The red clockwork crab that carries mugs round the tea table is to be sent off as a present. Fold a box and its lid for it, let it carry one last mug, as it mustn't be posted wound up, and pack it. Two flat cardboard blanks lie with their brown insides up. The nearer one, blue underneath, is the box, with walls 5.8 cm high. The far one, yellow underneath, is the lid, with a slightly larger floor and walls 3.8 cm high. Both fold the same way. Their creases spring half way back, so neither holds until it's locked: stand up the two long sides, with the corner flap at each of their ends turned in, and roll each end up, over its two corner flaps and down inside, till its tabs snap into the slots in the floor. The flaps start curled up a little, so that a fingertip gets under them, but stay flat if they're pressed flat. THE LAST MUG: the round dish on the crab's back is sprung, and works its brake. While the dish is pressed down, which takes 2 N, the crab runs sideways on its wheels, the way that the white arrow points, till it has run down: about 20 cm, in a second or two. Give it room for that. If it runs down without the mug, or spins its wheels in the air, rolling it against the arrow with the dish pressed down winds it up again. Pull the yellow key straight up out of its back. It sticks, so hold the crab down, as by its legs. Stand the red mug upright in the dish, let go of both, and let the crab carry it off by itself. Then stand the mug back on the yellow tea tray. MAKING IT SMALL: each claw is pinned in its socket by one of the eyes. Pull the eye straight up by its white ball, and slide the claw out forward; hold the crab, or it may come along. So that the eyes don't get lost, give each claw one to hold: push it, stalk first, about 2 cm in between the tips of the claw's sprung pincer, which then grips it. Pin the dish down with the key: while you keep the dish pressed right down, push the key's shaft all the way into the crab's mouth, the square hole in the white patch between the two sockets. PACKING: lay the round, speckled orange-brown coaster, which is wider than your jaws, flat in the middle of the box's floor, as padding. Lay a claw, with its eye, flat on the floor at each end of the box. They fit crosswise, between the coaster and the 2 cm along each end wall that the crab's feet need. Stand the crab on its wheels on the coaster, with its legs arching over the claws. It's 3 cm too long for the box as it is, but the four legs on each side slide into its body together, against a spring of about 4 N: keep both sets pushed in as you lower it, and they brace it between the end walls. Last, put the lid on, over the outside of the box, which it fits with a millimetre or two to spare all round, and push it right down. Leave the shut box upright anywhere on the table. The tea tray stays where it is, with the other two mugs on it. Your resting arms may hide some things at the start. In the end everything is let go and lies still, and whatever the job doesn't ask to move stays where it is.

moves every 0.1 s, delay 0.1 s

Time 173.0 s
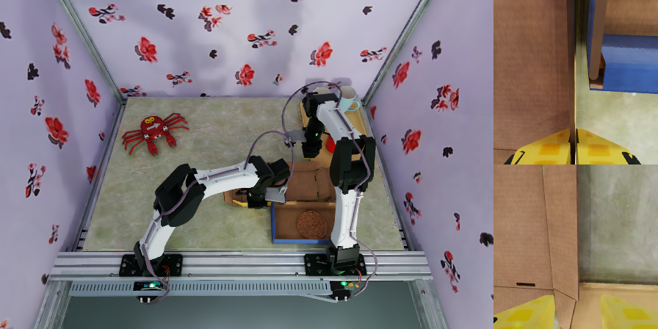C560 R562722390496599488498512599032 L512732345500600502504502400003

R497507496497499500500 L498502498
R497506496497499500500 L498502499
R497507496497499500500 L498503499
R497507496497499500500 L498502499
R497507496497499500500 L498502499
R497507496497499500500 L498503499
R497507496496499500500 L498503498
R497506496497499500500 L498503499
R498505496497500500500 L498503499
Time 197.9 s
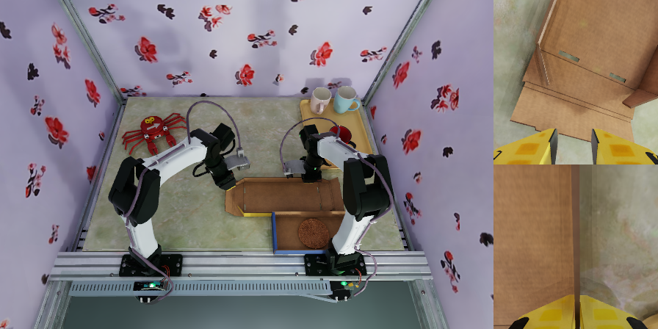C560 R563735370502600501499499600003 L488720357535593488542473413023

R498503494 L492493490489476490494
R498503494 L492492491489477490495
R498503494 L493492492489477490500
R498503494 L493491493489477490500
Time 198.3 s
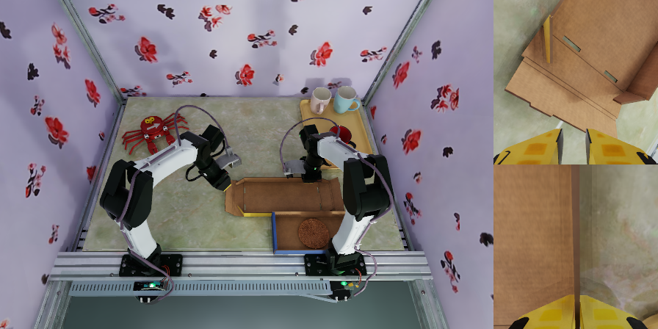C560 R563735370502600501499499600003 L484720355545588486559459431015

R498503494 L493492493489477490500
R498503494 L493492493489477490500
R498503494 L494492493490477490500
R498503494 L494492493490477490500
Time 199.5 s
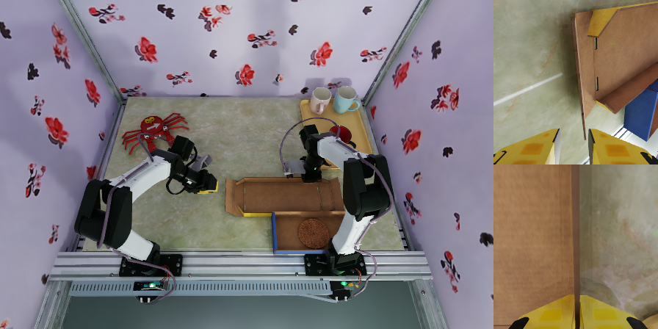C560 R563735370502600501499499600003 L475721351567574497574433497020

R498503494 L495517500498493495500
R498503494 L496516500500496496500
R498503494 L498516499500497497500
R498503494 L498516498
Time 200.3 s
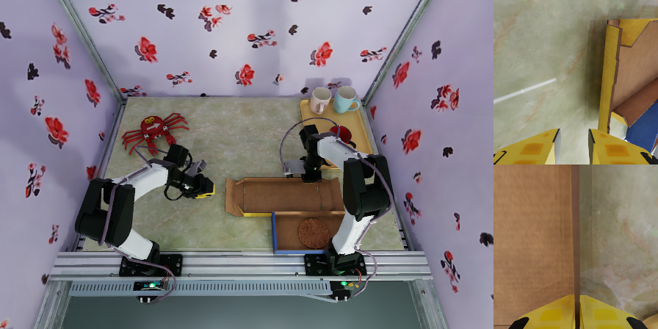C560 R563735370502600501499499600003 L473728351569572501572431502020

R498503494 L498513496
R498503494 L499511495
R498503494 L499508495
R498503494 L500505495
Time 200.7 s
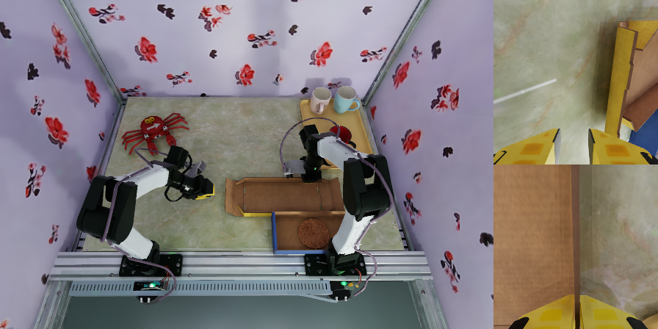C560 R563735370502600501499499600003 L472730352569572501572431502020

R498503494 L499505494
R498503494 L499505494
R498503494 L499505494
R498503494 L499505494
R498503494 L499505494
R498503494 L499505494
R498503494 L499505494
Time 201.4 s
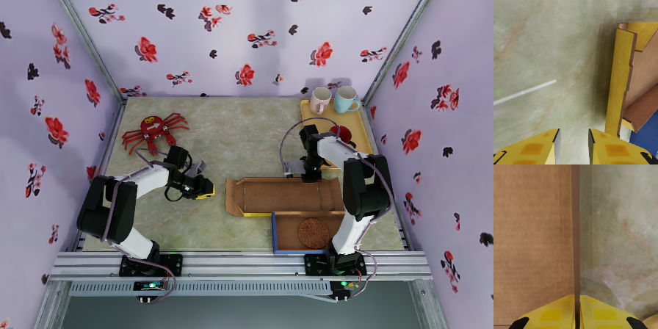C560 R563735370502600501499499600003 L472730352570572501572430502020

R498503494 L500504494
R498503494 L500502497
R498503494
R498503494
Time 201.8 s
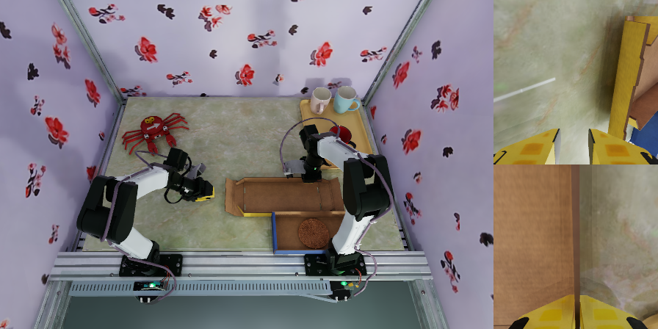C560 R563735370502600501499499600003 L472732350570571500571430503020

R498503494
R498503494 L505479504501502500500
R498503494 L510459509501503500500
R498503494 L514456513505510503500
R498503494 L516461512510516504500
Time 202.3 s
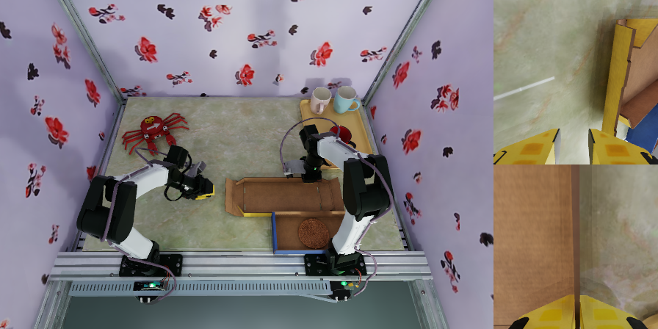C560 R563735370502600501499499600003 L473727353570571500571430502020

R498503494 L515479502511521507507
R498503494 L510495496509523510507
R498503494 L508503498509523513507
R498503494 L507502501511523513500
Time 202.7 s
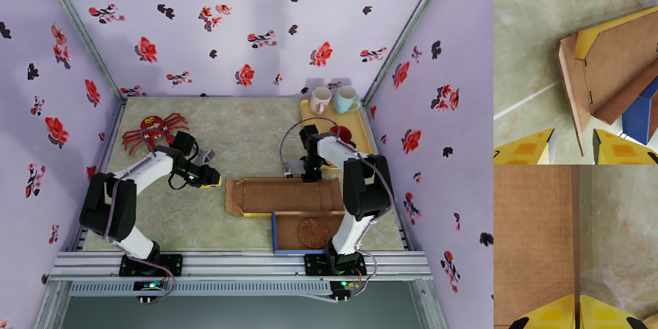C560 R563735370502600501499499600003 L478720357569572496571432482027

R498503494 L508500503513524513506
R498503494 L507500503514524512500
R498503494 L506501503514524513505
R498503494 L506501503513524513500
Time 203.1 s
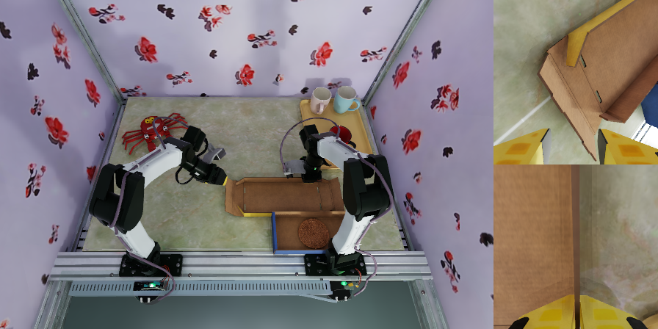C560 R563735370502600501499499600003 L482720359561579491568442456034

R498503494 L506500504513525513505
R498503494 L506500504514525513500
R498503494 L505501503514525513506
R498503494 L505501502513525513500
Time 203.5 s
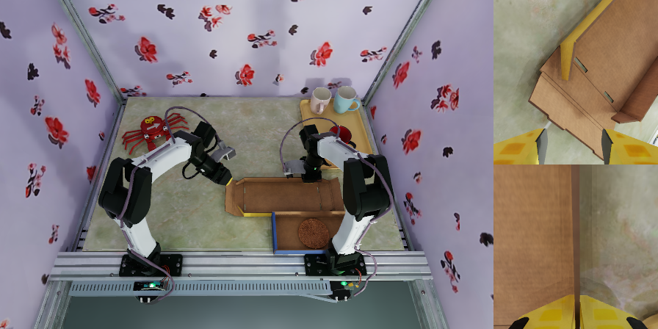C560 R563735370502600501499499600003 L486720361554584489561452437039

R498503494 L505501504513524513506
R498503494 L505500504514524513500
R498503494 L505500504514524514505
R498503494 L505500504514525514500
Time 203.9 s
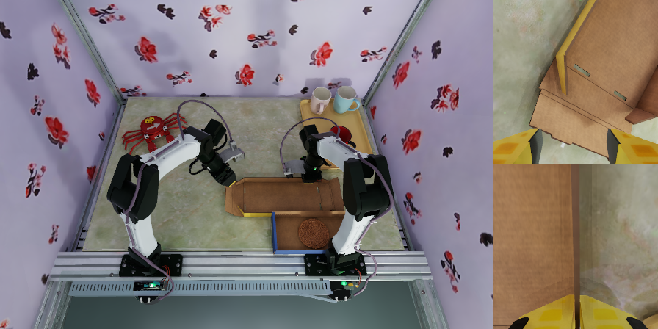C560 R563735370502600501499499600003 L489720363544589489546467418047

R498503494 L505500505514525514505
R498503494 L504500505513525514500
R498503494 L504500505513524514506
R498503494 L504499506514524514500
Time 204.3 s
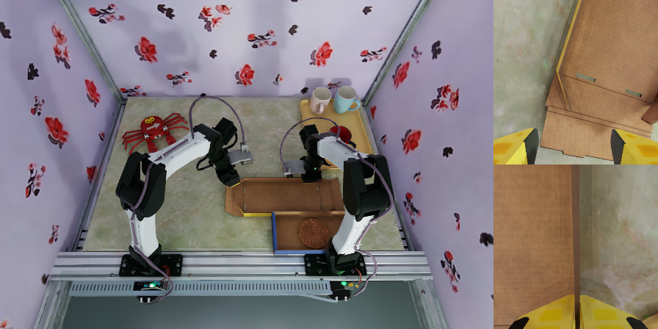C560 R563735370502600501499499600003 L493721365536593491530480407052

R498503494 L504503505514524514505
R498503494 L504506505514524514500
R498503494 L501516504510518512500
R498503494 L499524504507512509500
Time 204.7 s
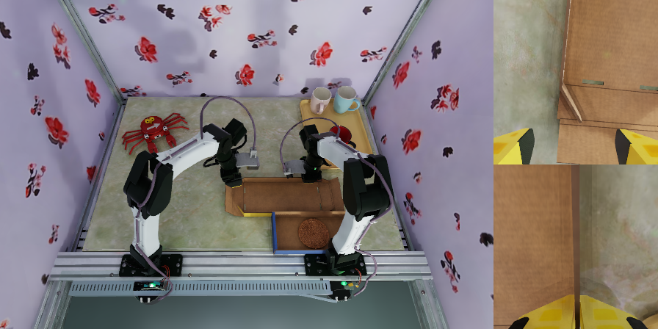C560 R563735370502600501499499600003 L496723366526597496508493401057

R498503494 L498528504506507507500
R498503494 L497530503505504506500
R498503494 L497528502504503505500
R498503494 L499518502504502504500
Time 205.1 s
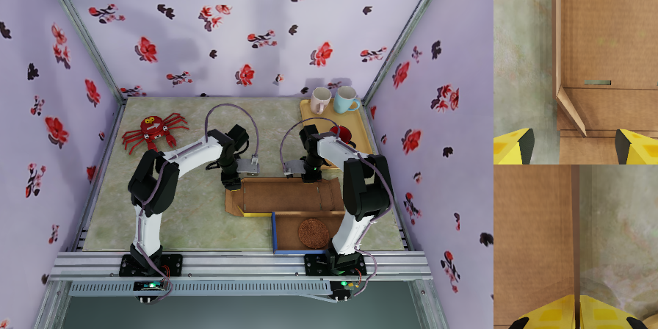C560 R563735370502600501499499600003 L495730366523597496504495400057

R498503494 L500510503504502504500
R498503494 L500505498503502504495
R498503494 L499504492503502505495
R498503494 L498504488502502505494
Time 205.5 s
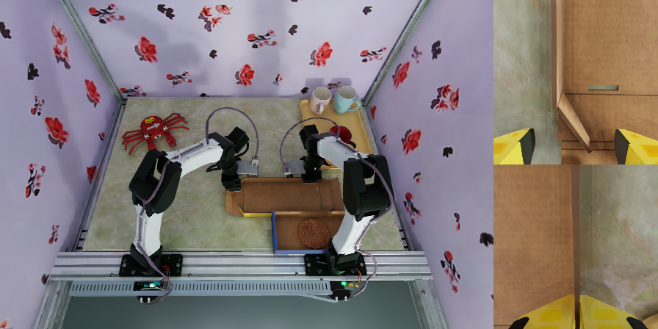C560 R563735370502600501499499600003 L495732367524597497504496400055

R498503494 L498502489502501505494
R498503494 L499497492503501504494
R498503494 L500494494504500503494
R498503494 L500493492504500503494
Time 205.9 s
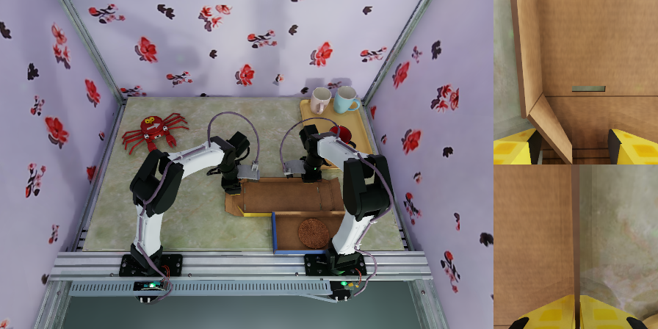C560 R563735370502600501499499600003 L495735363522597495502494400046

R498503494 L500491490505500503494
R498503494 L499489492505500503494
R498503494 L499487496505499503494
R498503494 L499487498505499502494
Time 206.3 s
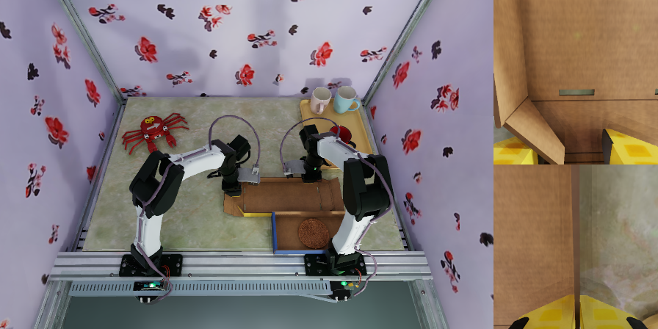C560 R563735370502600501499499600003 L495736361522597495502494400038

R498503494 L499487499505499502494
R498503494 L499488498505500502494
R498503494 L500487498505500502494
R498503494 L499488498504500502495
